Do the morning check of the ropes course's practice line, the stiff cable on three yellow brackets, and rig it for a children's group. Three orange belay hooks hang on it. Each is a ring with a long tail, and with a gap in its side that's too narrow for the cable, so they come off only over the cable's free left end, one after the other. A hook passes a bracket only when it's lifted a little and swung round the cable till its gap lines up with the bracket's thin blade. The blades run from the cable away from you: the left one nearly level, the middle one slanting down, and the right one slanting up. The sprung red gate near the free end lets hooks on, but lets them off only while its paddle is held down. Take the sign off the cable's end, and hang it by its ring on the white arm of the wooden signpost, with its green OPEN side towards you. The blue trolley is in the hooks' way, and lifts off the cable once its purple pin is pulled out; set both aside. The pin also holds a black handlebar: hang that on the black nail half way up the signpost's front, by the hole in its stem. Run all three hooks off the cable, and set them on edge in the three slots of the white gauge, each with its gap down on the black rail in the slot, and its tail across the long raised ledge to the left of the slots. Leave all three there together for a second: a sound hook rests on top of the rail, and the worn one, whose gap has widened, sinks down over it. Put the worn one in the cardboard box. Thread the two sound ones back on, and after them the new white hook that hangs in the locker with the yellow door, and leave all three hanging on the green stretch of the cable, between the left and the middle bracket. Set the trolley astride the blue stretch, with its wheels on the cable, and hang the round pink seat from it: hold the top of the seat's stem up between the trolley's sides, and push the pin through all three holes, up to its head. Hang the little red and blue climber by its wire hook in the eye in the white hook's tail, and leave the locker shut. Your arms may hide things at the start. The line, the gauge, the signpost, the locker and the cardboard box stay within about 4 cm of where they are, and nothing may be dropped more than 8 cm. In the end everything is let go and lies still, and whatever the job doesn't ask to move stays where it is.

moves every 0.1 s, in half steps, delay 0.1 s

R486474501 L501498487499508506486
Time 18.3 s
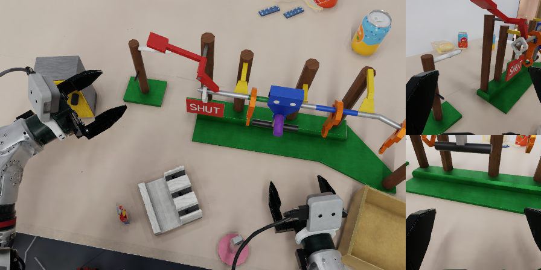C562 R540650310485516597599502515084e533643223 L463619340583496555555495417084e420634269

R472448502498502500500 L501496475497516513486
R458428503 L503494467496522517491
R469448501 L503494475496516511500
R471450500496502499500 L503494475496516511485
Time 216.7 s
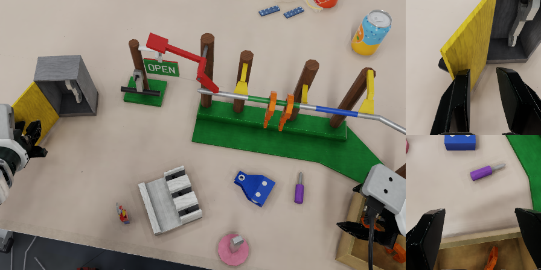C562 R559645297444575535553500585066e559593245 L420643338499548588600498502024e409629256

L548508531511498502500
L544512525509498502500
L535510521507498505500
L521508512
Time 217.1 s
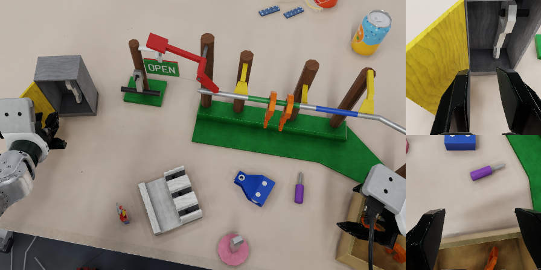C562 R559645297444575535553500585066e559593245 L428643343499543590600498502024e413632260

L517506511503498503494
L517504511504498501494
L519502512
L516502509
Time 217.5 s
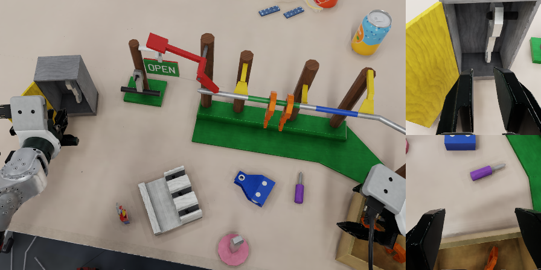C562 R559645297444575535553500585066e559593245 L431644345498541591600499502019e415633262

L516502509504500501500
L516502509
L517502511504500501500
L514500507
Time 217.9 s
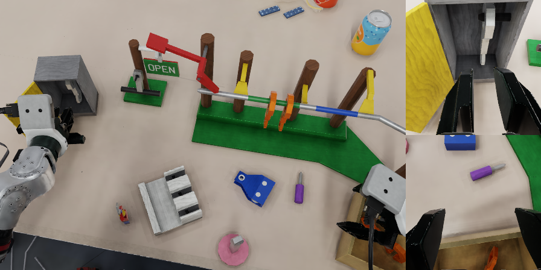C562 R559645297444575535553500585066e559593245 L433644346499540592600498502019e416634264

L507500505
L504500501
L504498501
L504498501
L504498501
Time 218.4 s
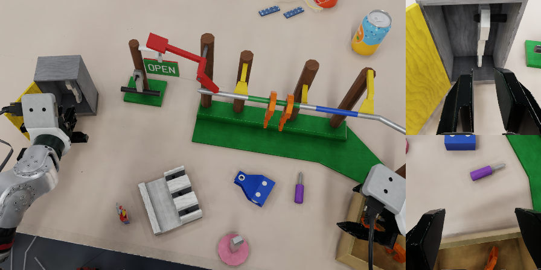C562 R559645297444575535553500585066e559593245 L434645347498540592600499502019e417634264

L502498502
L502496502
L502496502
hold
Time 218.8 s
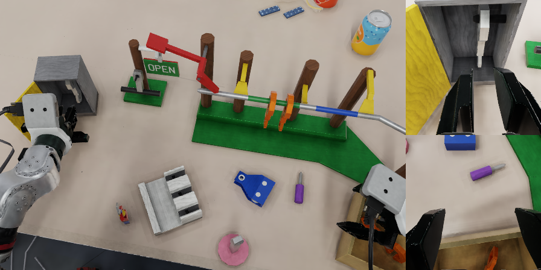C562 R559645297444575535553500585066e559593245 L434644347498539592600499502019e417635264

hold
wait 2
L497510523500502502500
L495518544
L493520541500502502500
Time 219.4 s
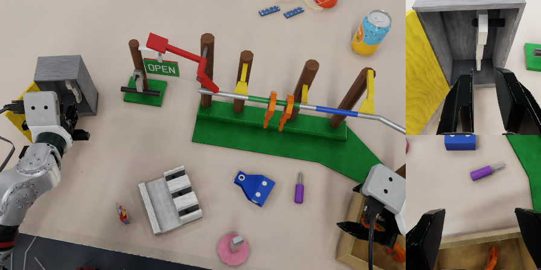C562 R559645297444575535553500585066e559593245 L434645351499538592600500502019e418634266

L491520535500502502500
L492518530
L493514532502502502500
L493514526
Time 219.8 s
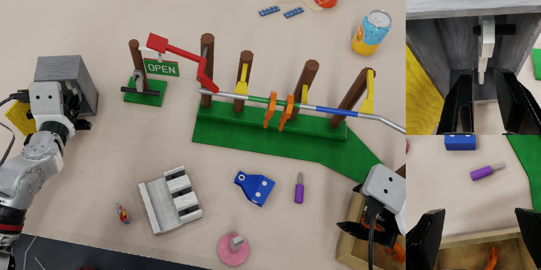C562 R559645297444575535553500585066e559593245 L433648356499538593600500500019e420633270

L496510521
L498506517
L498506517
L498506517500502500500
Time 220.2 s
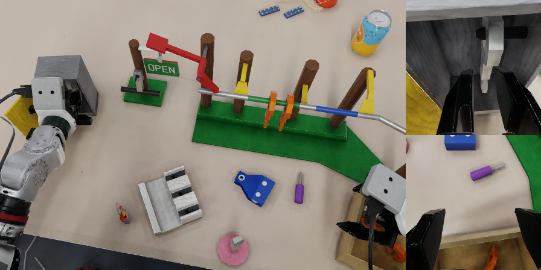C562 R559645297444575535553500585066e559593245 L433649360500538593600501500019e421633273

L498506517
L499506515
L498504511
L499502506
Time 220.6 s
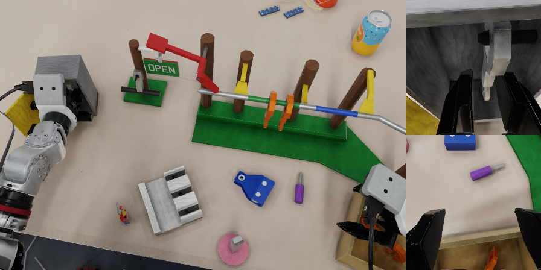C562 R559645297444575535553500585066e559593245 L432650362500538593600501500019e422632274

hold
L502496502
L502496502
L502496502
L502496502
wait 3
L500498500500500500482
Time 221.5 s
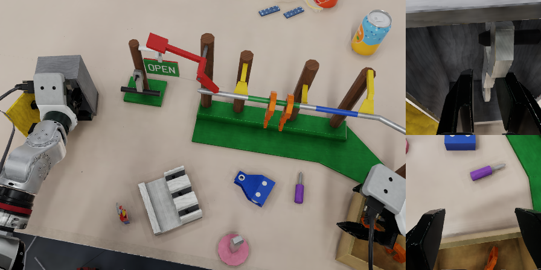C562 R559645297444575535553500585066e559593245 L432650362501538593600501499014e422632274

L500498500500500500482
L500500500500500500492
L498500500500500500492
L498500500500500500492
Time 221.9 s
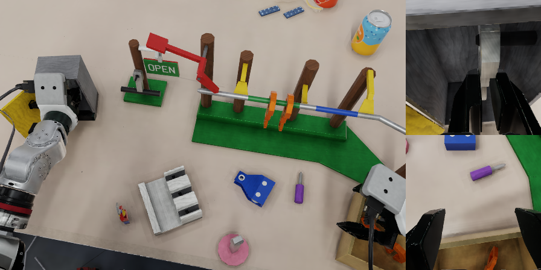C562 R559645297444575535553500585066e559593245 L432650362500538593600501500009e423632275

L493494497498486498492
L486490493493474497492
L479490490495462497492
L474496491497458497492
L486500472500470498492
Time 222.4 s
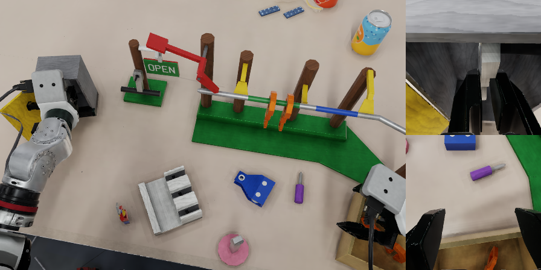C562 R559645297444575535553500585066e559593245 L430649361484539590598500518009e424634274

L499502451498486500492
L520498432500500500492
L535496427500506498492
L534494441500506498492
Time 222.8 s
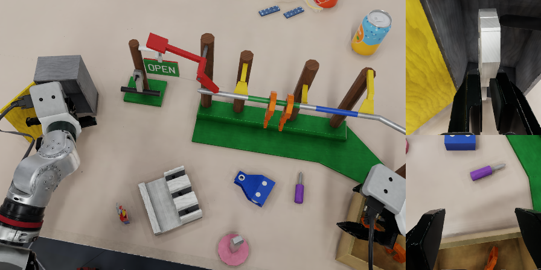C562 R559645297444575535553500585066e559593245 L431649351478540589597501523009e425637270

L549486461496514499492
L565484471491522498492
L578488473489528498492
L584486473489530498492
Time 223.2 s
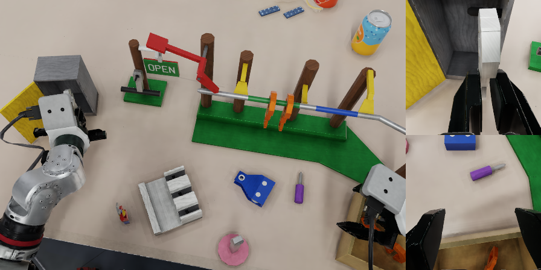C562 R559645297444575535553500585066e559593245 L442644345490542590599500511009e426639268

L586486473489532498492
L584488473487532499492
L582490474487532499492
L586490473487532499492
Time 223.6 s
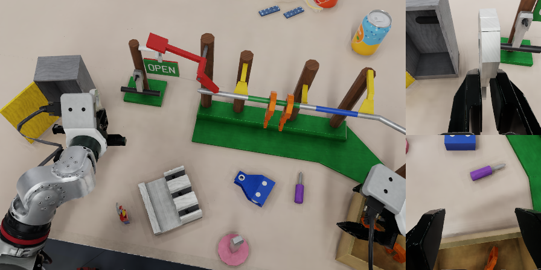C562 R559645297444575535553500585066e559593245 L454640342504545589600499496009e429638272

L584492473488532501492
L584492471488534501492
L584492471488534501492
L584494471485532499492
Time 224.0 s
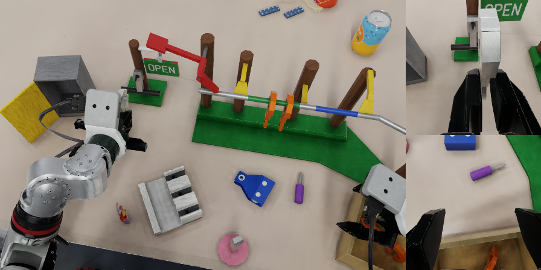C562 R559645297444575535553500585066e559593245 L470636338522549584597498476009e435636278

L584494473486532501492
L585492475488534501492e521476532
L581494476490532500492e515474530
L555502480490522500492
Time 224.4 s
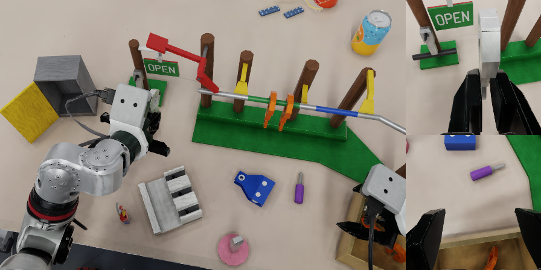C562 R559645297444575535553500585066e559593245 L482632336535552578592497461009e439634282

L545504498502514498492
L538502516512510497492
L535496527518506498492
L528494525516504499492
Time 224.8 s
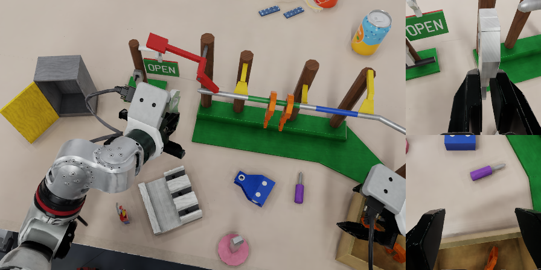C562 R559645297444575535553500585066e559593245 L489632337541547578589497454009e440632284

L521498522514502497492
L516500517512502497492
L514500515512500497492
L513502513510500500492
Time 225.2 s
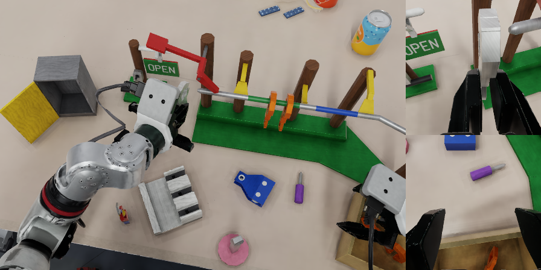C562 R559645297444575535553500585066e559593245 L492630340543540581588499453009e440632284

L513504513508500498492
L511504514508500500492
L508502510506500499492
L506502507
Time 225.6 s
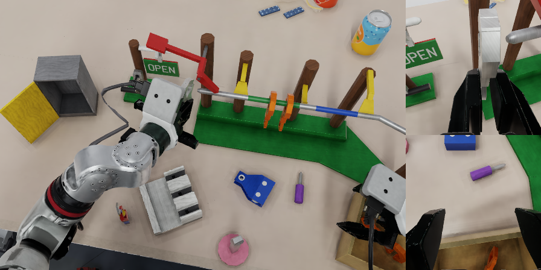C562 R559645297444575535553500585066e559593245 L493631342543536583589501453009e440632284

L503502503
hold
hold
hold
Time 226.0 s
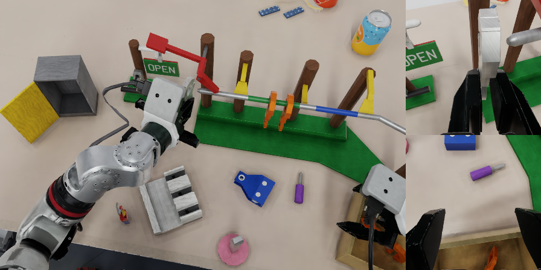C562 R559645297444575535553500585066e559593245 L494631343543535583588501453009e439631284

Le482482510
Le463462520
L503504497e453444527
L508508492e461436527
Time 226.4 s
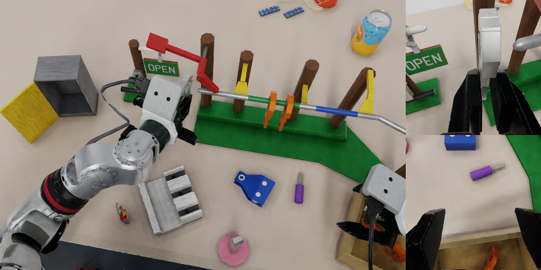C562 R559645297444575535553500585066e559593245 L494630343544534583588503453009e435625287

L501508496e463426527
L492510502e471442519
L483510508496492501492
L482506510498492500492
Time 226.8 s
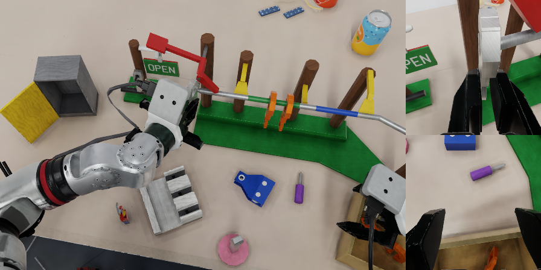C562 R559645297444575535553500585066e559593245 L496631341546535582587501451009e432619290

L482496512502492502492
L488494509
L493494506
L497498503
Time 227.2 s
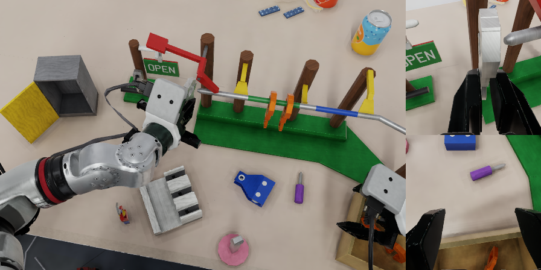C562 R559645297444575535553500585066e559593245 L494631343543535583588502453009e431617290

L497498503
hold
hold
L512498497498500500492
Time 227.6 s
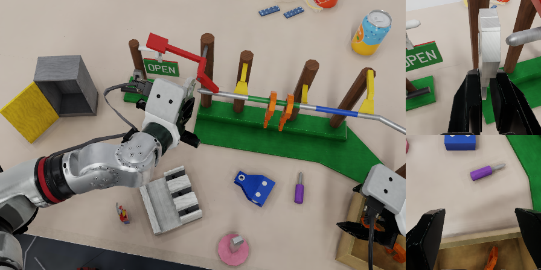C562 R559645297444575535553500585066e559593245 L494631343543535583589502454009e432617291

L523498495497500503492
L535500492497498503492
L537506490500496502492
L539506489507484496492
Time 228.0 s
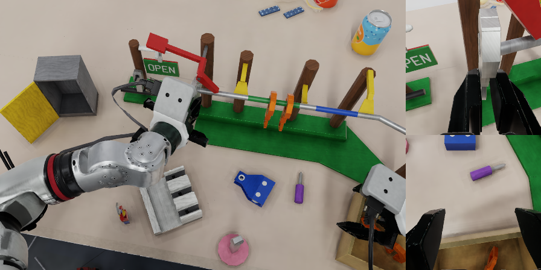C562 R559645297444575535553500585066e559593245 L499631342542537583589501455009e436618291

L537500492517472492492
L536494494522464489492
L534496495525462491492
L529496494519472494492
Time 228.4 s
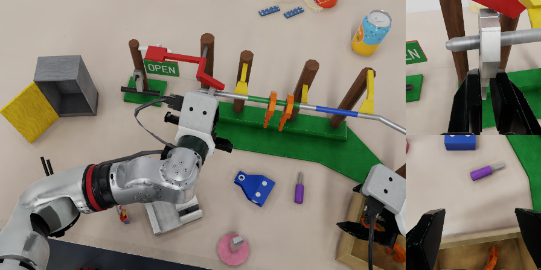C562 R559645297444575535553500585066e559593245 L505631341525527593597500474009e447622291

L529496494514486497492
L532496489506498501492
L534496488
L526496490
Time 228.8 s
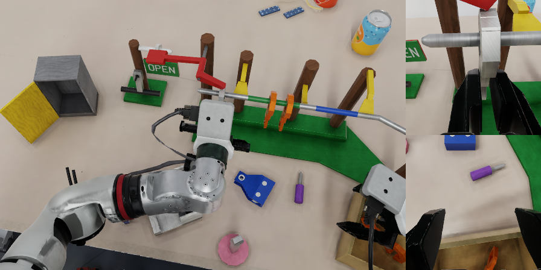C562 R559645297444575535553500585066e559593245 L508631340517523596598500482009e454624289

L526496490504504499492
L525496491504504499492
L527496492
L526496490502506502492
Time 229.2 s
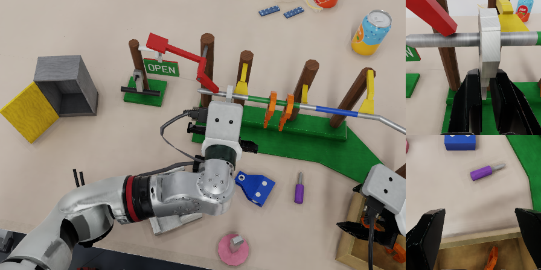C562 R559645297444575535553500585066e559593245 L511631340517523596598500483009e458623289

L526496490502506502492
L526496490e520508487
L525498491e520510487
L517496492
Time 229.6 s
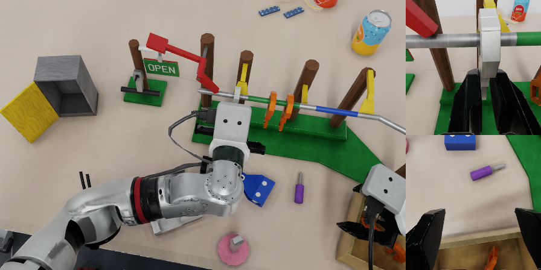C562 R559645297444575535553500585066e559593245 L514631339517523596598500482009e460623288

L511496494
L509498494
L509498494
L509498494
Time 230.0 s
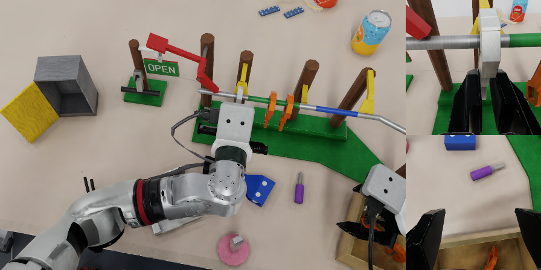C562 R559645297444575535553500585066e559593245 L514631339518523596598501482009e461624287

L509498494
L507498494
L507498494
L507498494
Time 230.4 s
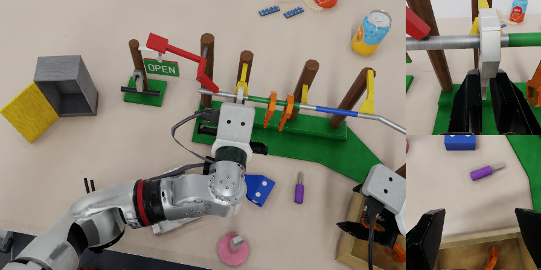C562 R559645297444575535553500585066e559593245 L514631339518522596598501481009e461624287

L507498494
L507498494
L507498494
L507498494
L505498495
L505498495
L505498495
L505498497
L505498497
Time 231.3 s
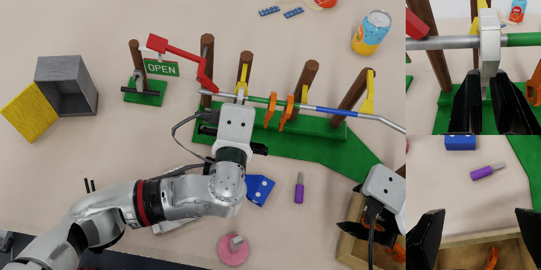C562 R559645297444575535553500585066e559593245 L515631339518522596598501481009e462624287

L505498497
L505498497
L505498497
L505498497
L503498497
L503498497
L503498497
L503498497
L516496499504502499492
L526494498508502498492
L534496497502502500492
L528496498494500501492
L516498499482498502492
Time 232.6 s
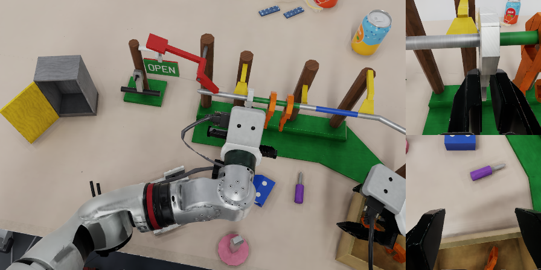C562 R559645297444575535553500585066e559593245 L520630338521521596598501479009e465623286

L502504502471496506492
L493508504471496506492
L489514505473496506492
L487512507482494504492
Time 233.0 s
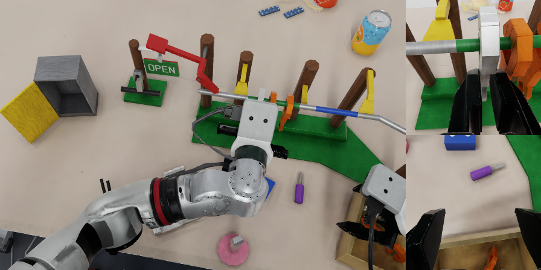C562 R559645297444575535553500585066e559593245 L523630336522535591597499477009e468620286

L487512507491494504492
L486508509497494503492
L486506509497494503492
L486506509497494503514
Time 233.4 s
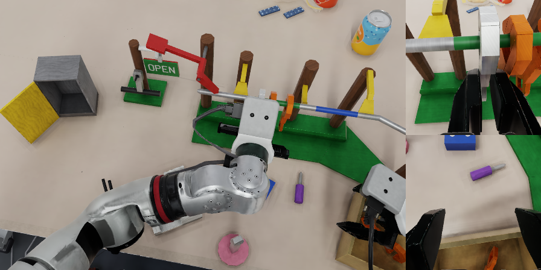C562 R559645297444575535553500585066e559593245 L523631336521538590597499477009e468620286

L486508509497494503512
L480494482498498500510
L474480455500500498500
L477476442502504498500e481534490
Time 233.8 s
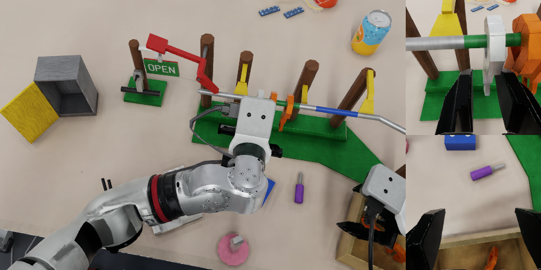C562 R559645297444575535553500585066e559593245 L519630334519538590598500479020e466621286

L459478454503514493512e456542493
L437478473506522490512
L431472484510524488507
L440478476505530487507
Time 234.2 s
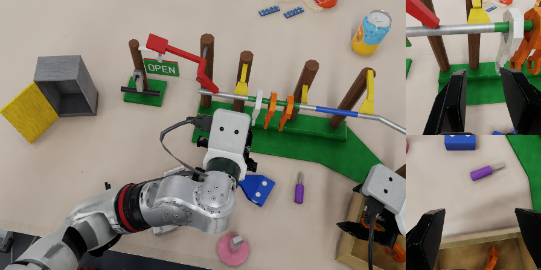C562 R559645297444575535553500585066e559593245 L508626328531534589595496469033e452627286

L439482474505534487507
L438486479506530489500
L443490472504532489500
L438494469502532491500
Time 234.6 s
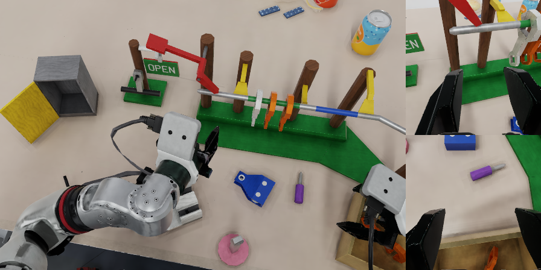C562 R559645297444575535553500585066e559593245 L499625325546530584589492454038e436629284

L435498467503532493500
L438498460503532493500
L438502458503530493500
L435502457505530495500
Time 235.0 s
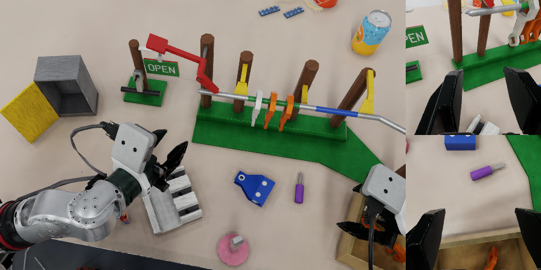C562 R559645297444575535553500585066e559593245 L486628319560530574579491439038e417626275

L459494472507522494500
L458490476509520496500
L452498469508522498500
L432510462507524505500
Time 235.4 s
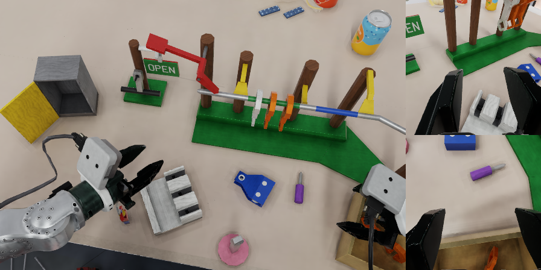C562 R559645297444575535553500585066e559593245 L476631312570530565570489429038e405619261

L458492474512520499500
L455490479513520501500
L447502473511524502500
L429516464507524505500
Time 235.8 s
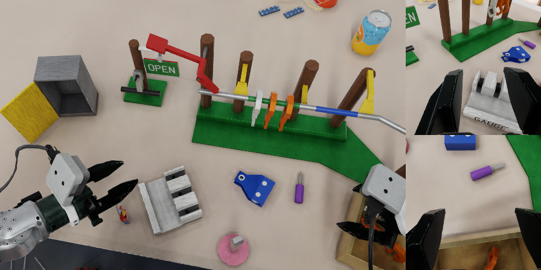C562 R559645297444575535553500585066e559593245 L466632305580528554558490419038e400612246

L448504479509518504500
L449510474508520507500
L443520465504524507500
L427532459502526508500
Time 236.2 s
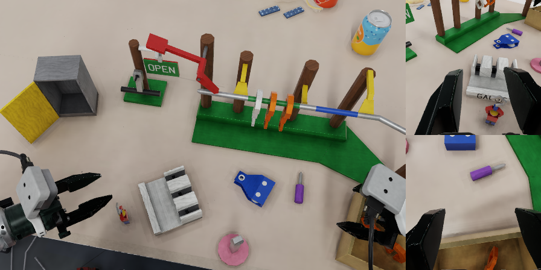C562 R559645297444575535553500585066e559593245 L459633300585526546548495413038e400611238

L448524470501518506500
L459540472502520508500
L466558468500524510500
L465570469496524511500
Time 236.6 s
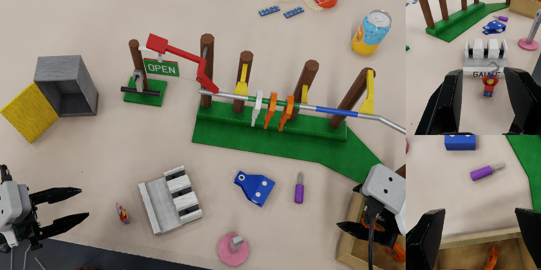C562 R559645297444575535553500585067e559593245 L452638295590528534536499407038e401612235

L485566479494516510500
L502558489493510508500
L511550494495506507500
L507544492493504508500
